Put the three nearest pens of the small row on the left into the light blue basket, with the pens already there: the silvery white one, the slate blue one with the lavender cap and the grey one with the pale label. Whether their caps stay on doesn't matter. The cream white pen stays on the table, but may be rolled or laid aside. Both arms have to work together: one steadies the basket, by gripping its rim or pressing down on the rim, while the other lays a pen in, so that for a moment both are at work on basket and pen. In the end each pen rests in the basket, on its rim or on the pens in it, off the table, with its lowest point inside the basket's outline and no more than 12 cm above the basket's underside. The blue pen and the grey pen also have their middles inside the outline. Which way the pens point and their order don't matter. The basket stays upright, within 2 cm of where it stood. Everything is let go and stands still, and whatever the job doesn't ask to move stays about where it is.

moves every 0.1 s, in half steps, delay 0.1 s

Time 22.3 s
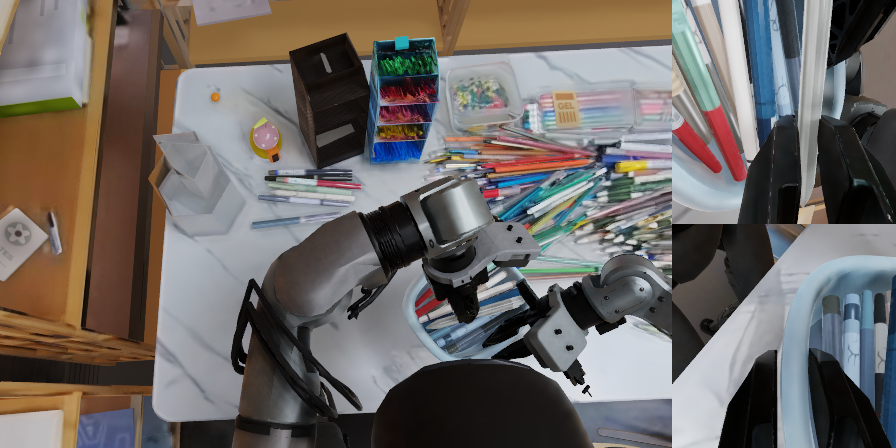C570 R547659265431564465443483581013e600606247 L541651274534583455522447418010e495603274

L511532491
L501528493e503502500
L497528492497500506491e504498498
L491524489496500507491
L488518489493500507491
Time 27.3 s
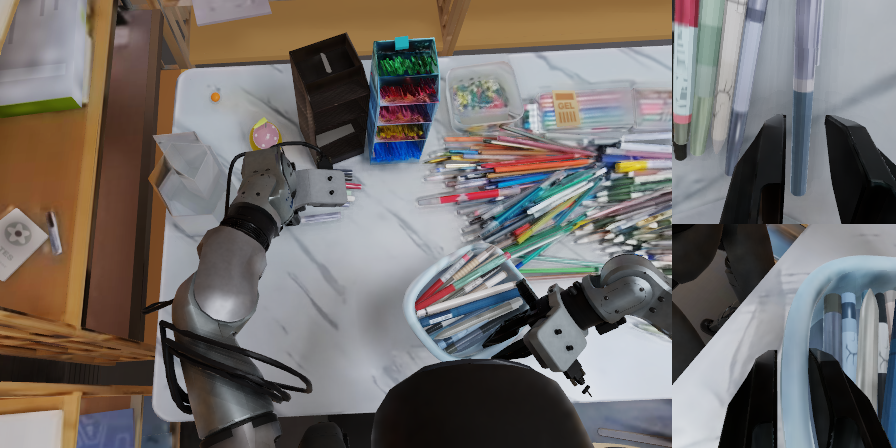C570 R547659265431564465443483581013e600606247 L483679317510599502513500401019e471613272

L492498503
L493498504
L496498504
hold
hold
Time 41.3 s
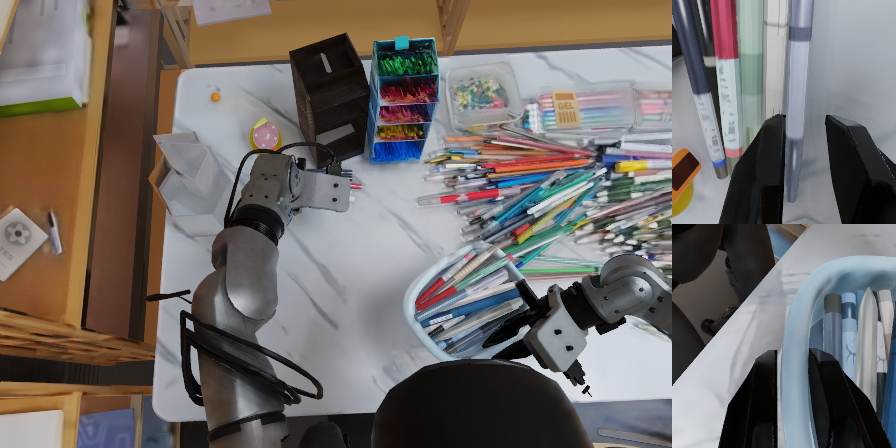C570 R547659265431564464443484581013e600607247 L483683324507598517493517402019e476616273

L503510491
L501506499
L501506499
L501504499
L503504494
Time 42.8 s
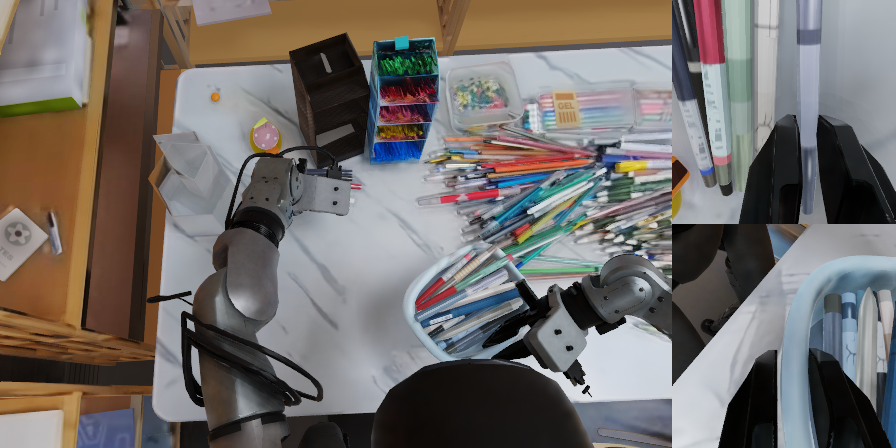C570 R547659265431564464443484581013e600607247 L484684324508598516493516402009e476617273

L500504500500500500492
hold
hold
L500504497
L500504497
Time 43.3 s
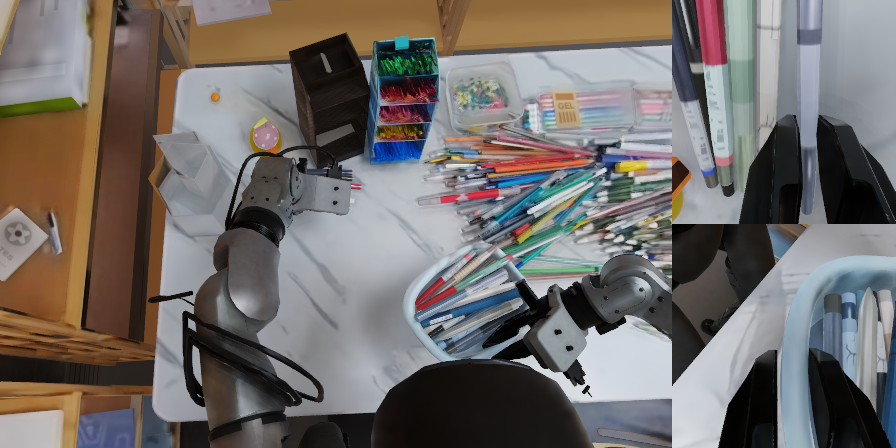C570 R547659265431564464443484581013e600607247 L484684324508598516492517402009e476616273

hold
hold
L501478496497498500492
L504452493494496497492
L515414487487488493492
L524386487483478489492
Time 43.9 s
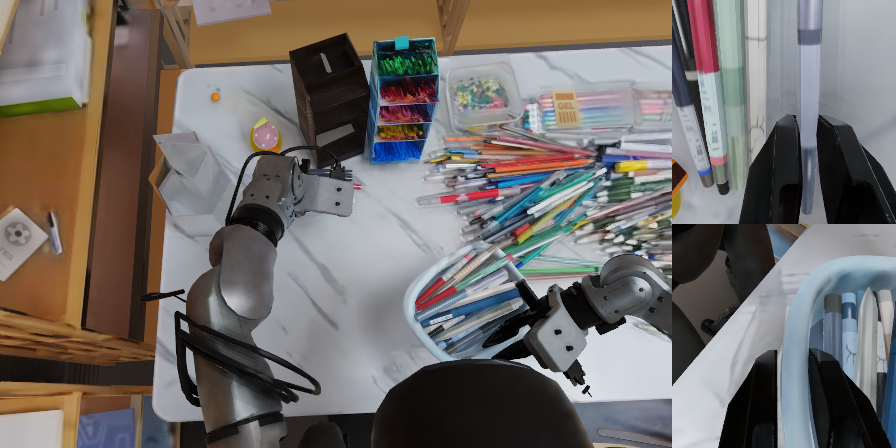C570 R547659265431564464443484581013e600607247 L485678322508599512493512401009e475611273

L540380478477474484492
L546382472473472482492
L560392463471470481492
L574402457471470481492
L579434451474474481492
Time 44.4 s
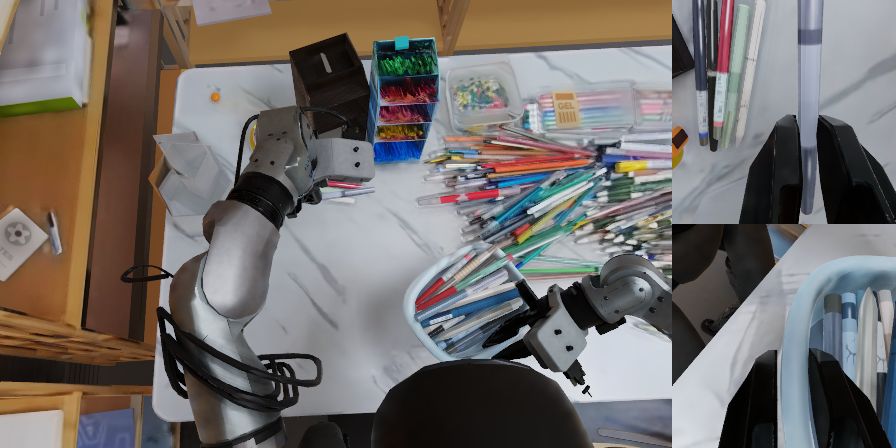C570 R547659265431564464443484581013e600607247 L495655315518598494512492401009e476598273

L578456453478476482492
L574470454481478485492
L577476457483480486492
L575480458484482488492
L575482458485482486492
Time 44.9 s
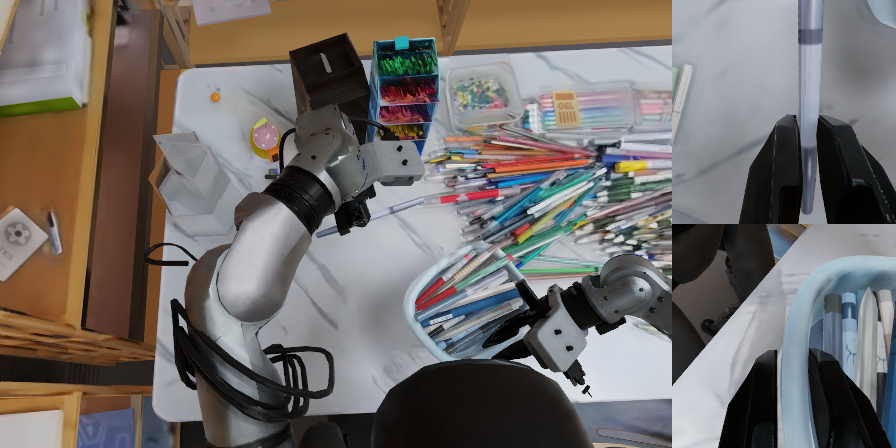C570 R547659265431564464443484581013e600607247 L511651304528594480524474407009e481594273

L575482458487482488492e517504502
L577482457485482486492e518508504
L574482460487484488492
L552482474491488492492
L543486478491490492492
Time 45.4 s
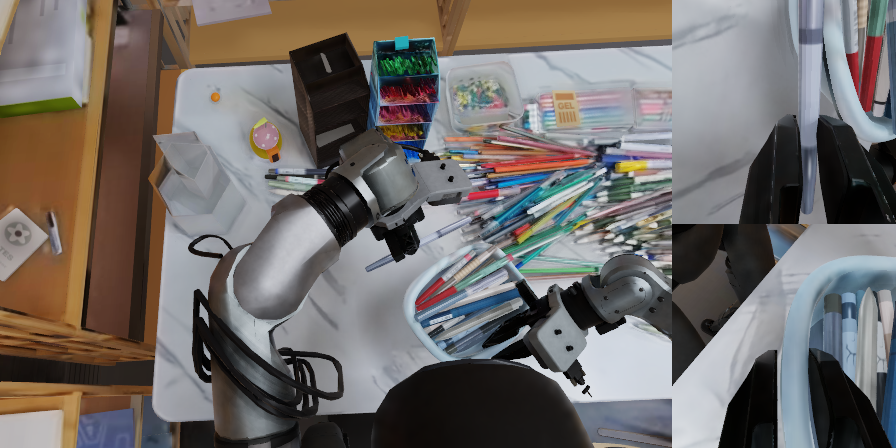C570 R547659265431564464443484581013e600607247 L526650294536589474531462413009e486595273

L538488483493490493492
L538486481493490493492
L534486485496492493492
L527486489496492493492
L522488491496494493492
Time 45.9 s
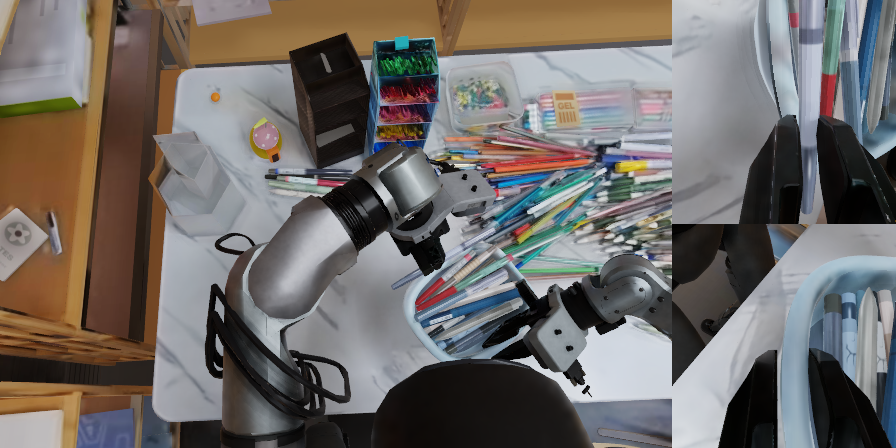C570 R547659265431564464443484581013e600607247 L532650290540587471534457417009e488596274

L521488492497494494492
L518488492497496494492
L520488491497496494492
L518488492498496496492
L514488497
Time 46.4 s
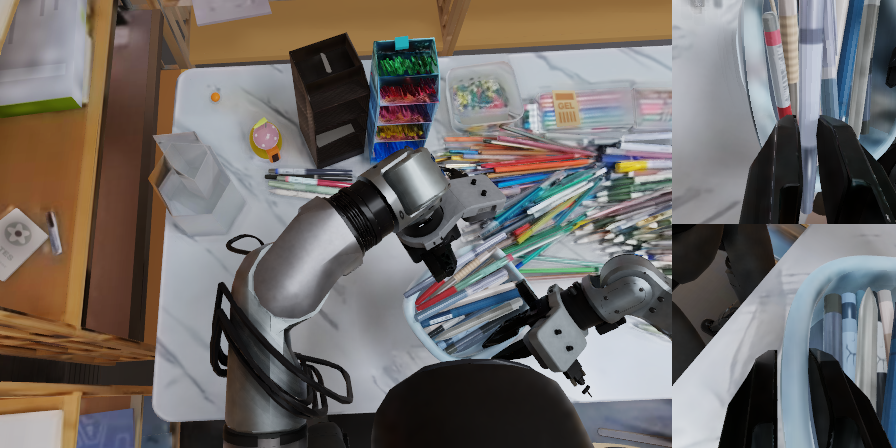C570 R547659265431564464443484581013e600607247 L536650288542585470536454419009e489597274

L508488500
L506488503
L504488501
L503488503
L503488503
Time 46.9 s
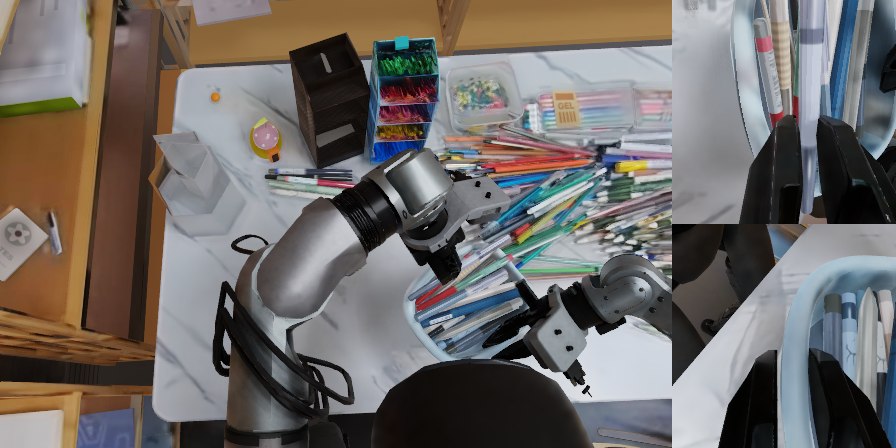C570 R547659265431564464443484581013e600607247 L536649288543585470536453419009e490597274

L503490503
L501492501
L501496501
hold
hold
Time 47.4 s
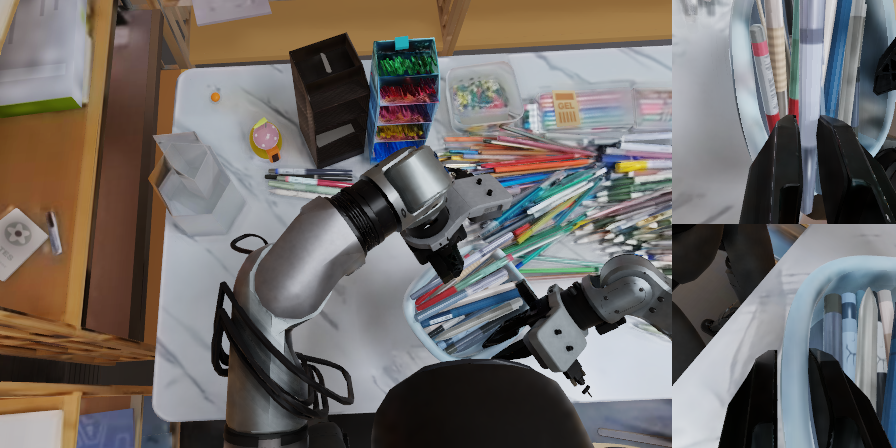C570 R547659265431564464443484581013e600607247 L537648288544585470536453419009e490597274

hold
L510518498
L518536495500504500492
L520538494
L513530498
L503526503
L501524501
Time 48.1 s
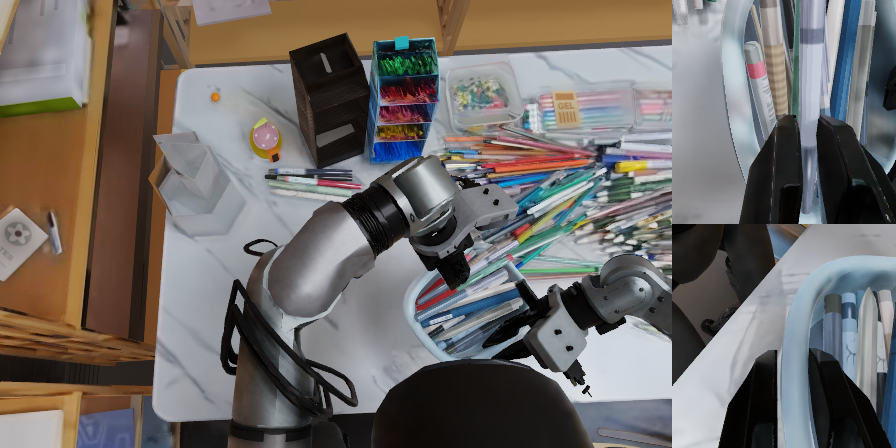C570 R547659265431564464443484581013e600607247 L540654287544585469534453419009e492600274

L500518500
L499512501
L497508500499500501514
L497506500499500501511
L497506500499502501508
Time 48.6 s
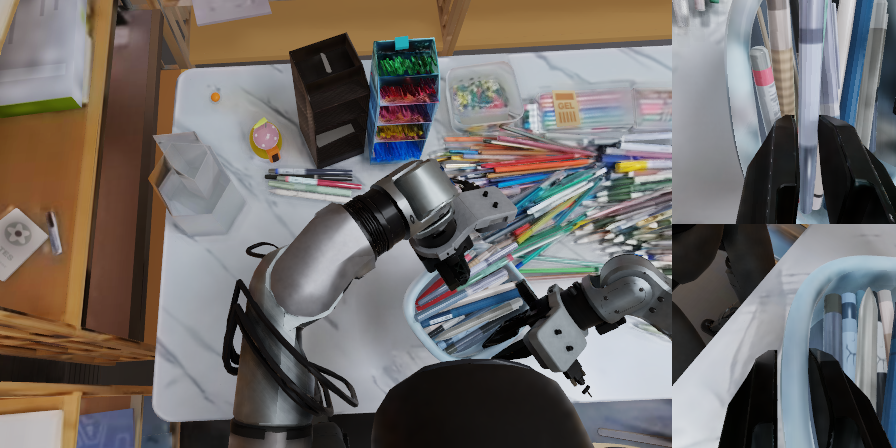C570 R547659265431564464443484581013e600607247 L540655287544584469534452419018e492601274

L497508500
L496506502
L496504502
L496488504
L495472506
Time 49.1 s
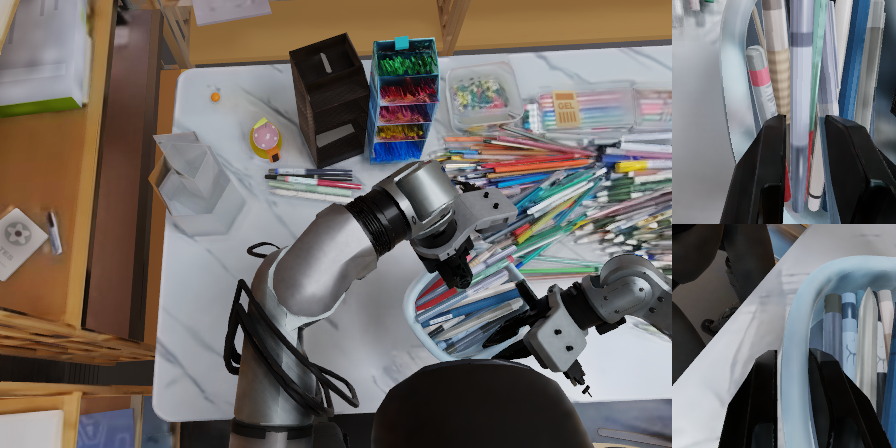C570 R547659265431564464443484581013e600606247 L540655287544584468533452419018e493601274

R500502500500502500514 L492458509
R500502500500502500512 L492452506
R506480503500500500508 L482448508500498500522
R509458511 L476446508500498500522
R522438523 L470444505499498499532
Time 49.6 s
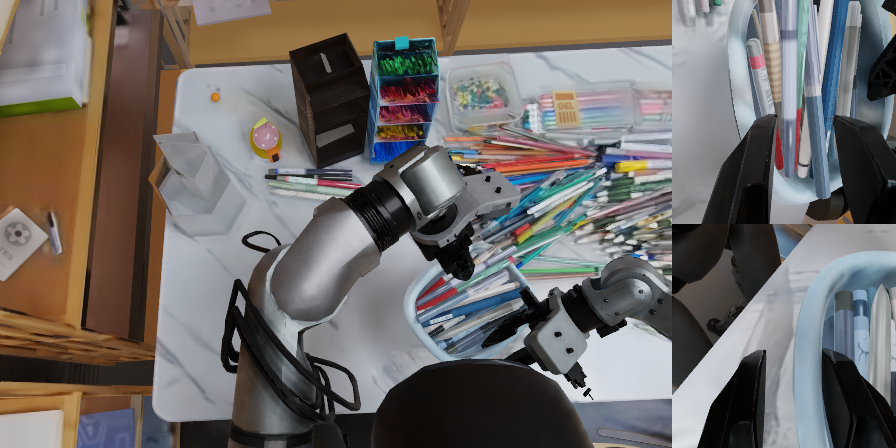C570 R548658264433564463442487581025e600606247 L537645289544585470534454418038e492595273

R531430535503502506500 L470446502497500500521
R535438539504502507500 L479464502499500501512
R529452536506504505500 L490484499
R522464532506504503500 L497496497
R518468528506504503500 L499496499
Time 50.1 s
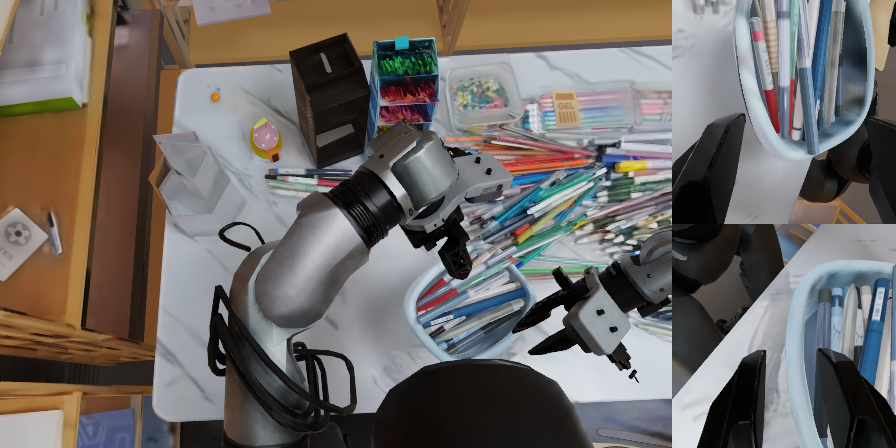C570 R555648268433563461442488580025e600602246 L533639290543585469535453419059e490591272

R515472525506504503500 L500494500
R512476522507502504500 L500494500
R509478522507502504500
R508478521507502504500
R508478521507504504500
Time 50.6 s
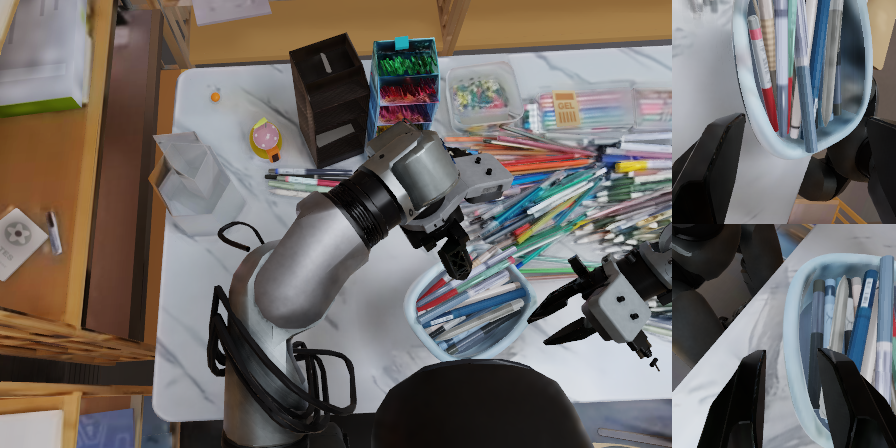C570 R558646270433563461441488580025e600602246 L533638289543585469534453419059e490590272

R506478520507504504500
R502482518507504504500
R499486516507502504500 Le504490496
R498488514507502504500 Le504490496
R498488514507502504500 L503502497
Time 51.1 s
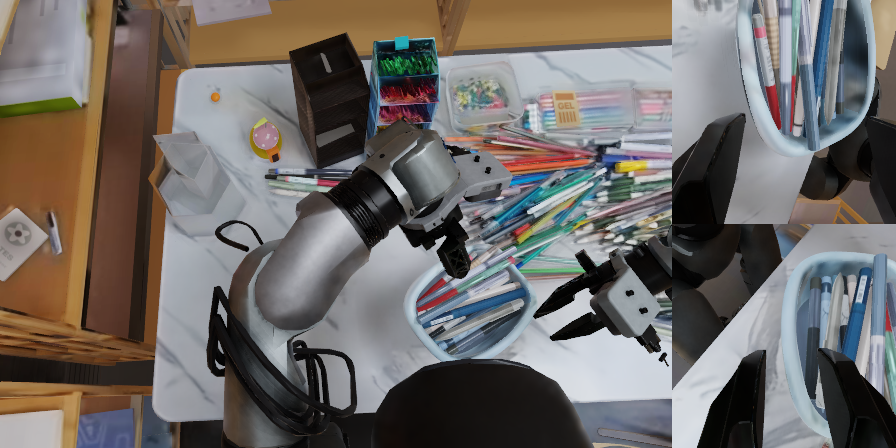C570 R559644271433563461442488580025e600602246 L533638290543585470535454418059e490590271

R498488514507502504500 L503504497
R499490510
R500494506
hold
hold
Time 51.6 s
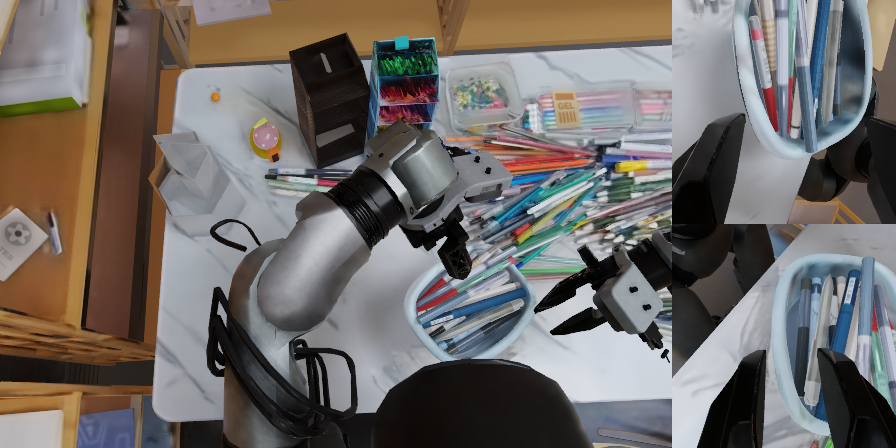C570 R559643272432563463442485580025e600602247 L533638290543585469535453419059e491589271

hold
hold
hold
hold
hold
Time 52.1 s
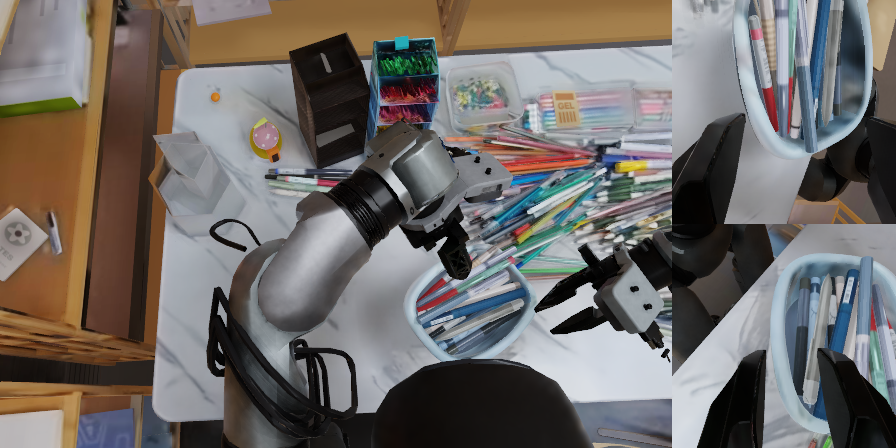C570 R559643273432563463442484580025e600602247 L533638290543585470535453419059e491589271

hold
hold
hold
hold
hold
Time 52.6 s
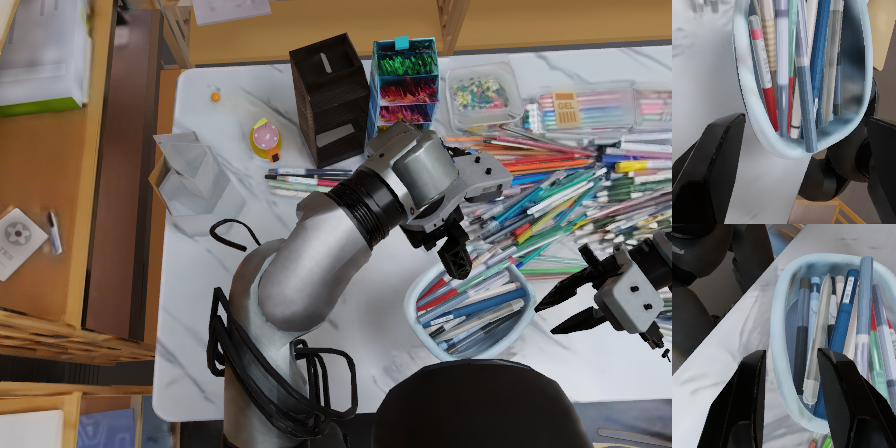C570 R559643273432563463442484580025e600602247 L533638290543585470535453419059e491589271

hold
hold
hold
